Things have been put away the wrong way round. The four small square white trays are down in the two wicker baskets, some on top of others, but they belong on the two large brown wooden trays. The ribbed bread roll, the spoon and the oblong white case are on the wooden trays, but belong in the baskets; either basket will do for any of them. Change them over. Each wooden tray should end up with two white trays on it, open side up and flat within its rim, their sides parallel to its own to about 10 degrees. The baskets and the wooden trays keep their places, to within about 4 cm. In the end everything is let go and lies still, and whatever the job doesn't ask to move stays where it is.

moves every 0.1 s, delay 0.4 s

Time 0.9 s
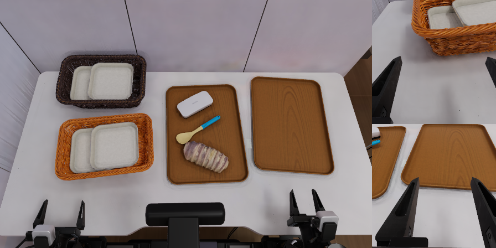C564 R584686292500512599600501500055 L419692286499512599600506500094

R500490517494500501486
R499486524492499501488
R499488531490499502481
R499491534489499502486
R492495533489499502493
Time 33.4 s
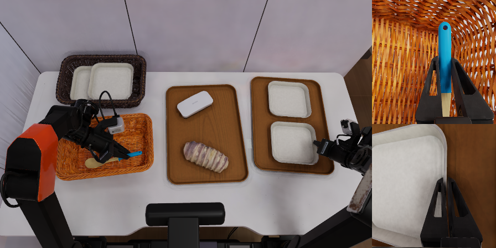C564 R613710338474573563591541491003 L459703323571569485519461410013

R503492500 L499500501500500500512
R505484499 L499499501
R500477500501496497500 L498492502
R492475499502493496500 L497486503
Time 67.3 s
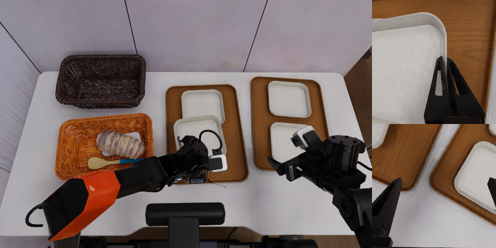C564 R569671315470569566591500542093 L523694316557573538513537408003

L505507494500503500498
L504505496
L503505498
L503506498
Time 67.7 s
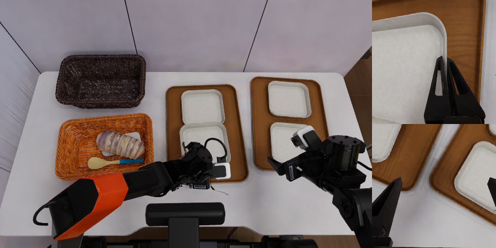C564 R569671315470569566591500542093 L526698313558574535508537408003

L503508497500501500498
L502507497
L502503498
hold
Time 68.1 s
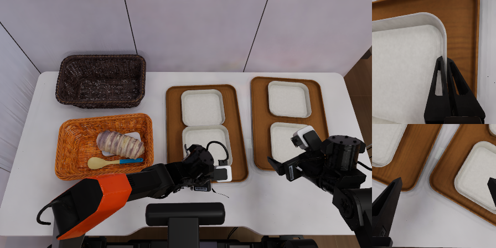C564 R569671315470569566591500542093 L527700312559574534506537407003

hold
hold
hold
L502506500500501500498
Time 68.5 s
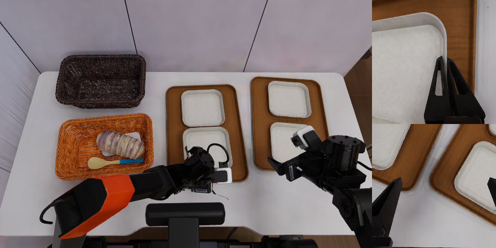C564 R569671315470569566591500542093 L527702311559574533505537407003

L502511500499502500498
L501519499
L500522500
L499519500
L499514501
L499507501500500500519
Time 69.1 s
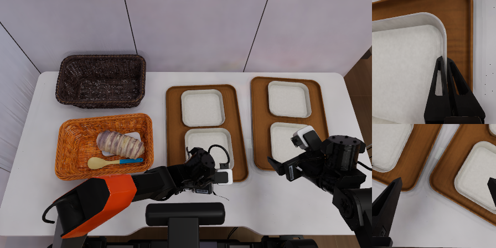C564 R569671315470569566591500542093 L528704310560573532504537407003

L499503501500500500519
L499500501500500500513
hold
L499493498
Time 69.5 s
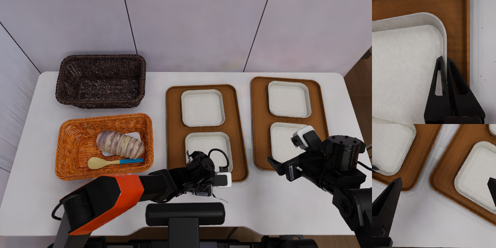C564 R569671315470569566591500542093 L529711310560574531503536407005

L498486496
L494477493500499499500
L491470491500497498500
L483471491499496497500
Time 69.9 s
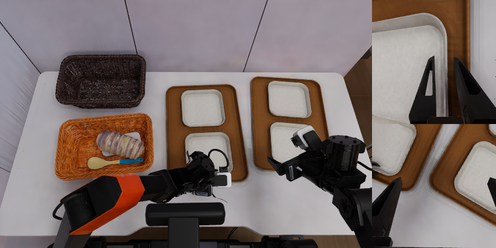C564 R569671315470569566591500542093 L529711310560574531503536407020

L478474492498495496500
L472477494498494495514
L469478495498493496514
L468478498499492495537
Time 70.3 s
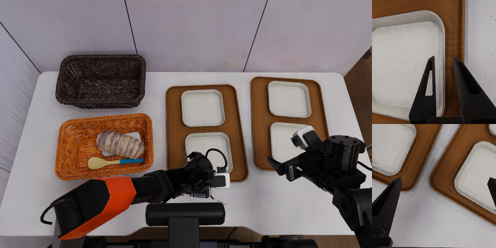C564 R569671315470569566591500542093 L526705308559574531505535407020

L469477500499492495531
L469480501499493495540
L473481502499494495532
L478485501499495496519
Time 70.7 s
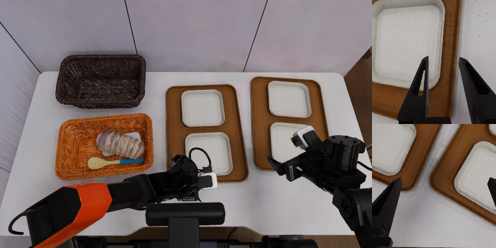C564 R569671315470569566591500542093 L516698305560573533514531406040

L483487501500496497505
L485490500500497498500
L487492500499497498500
L489494500499497499500
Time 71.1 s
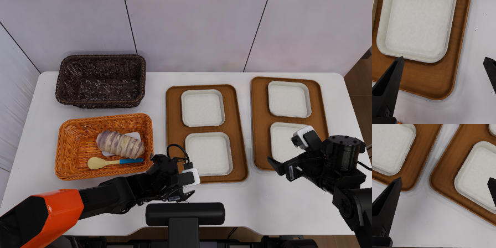C564 R569671315470569566591500542093 L506693305560571537524528407091

L491495500
L494497500
L493497501500498499500
L492497500
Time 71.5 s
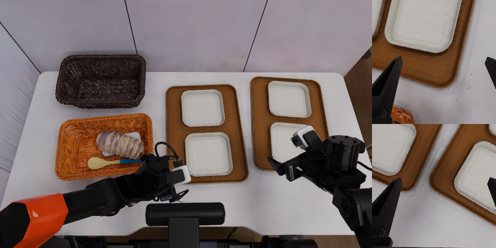C564 R569671315470569566591500542093 L501690305561569539529527408093

L492496500499498499500
L495496500
L497498500
hold
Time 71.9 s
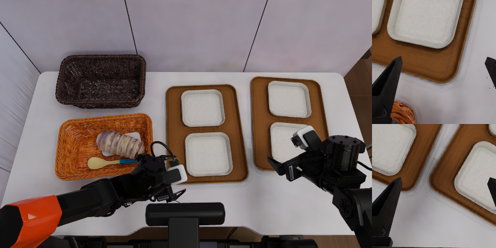C564 R569671315470569566591500542093 L499689305560569540530527408093

hold
hold
hold
hold
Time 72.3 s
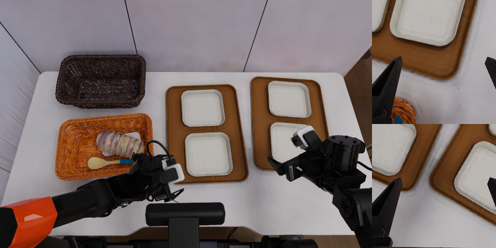C564 R569671315470569566591500542093 L497688305560569540532526409093

hold
hold
hold
hold
